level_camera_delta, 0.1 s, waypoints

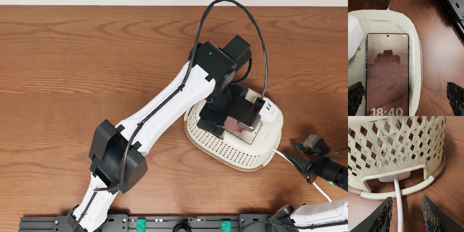R 355 841 178, -62 53 57, 68 1 74, 34. L 148 699 224, 38 88 -27, -53 -3 -85, 92. Camera 893, 1 95 32, 100 -1 0

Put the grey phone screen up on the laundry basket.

R500500499500500500501 L493493499501500500501
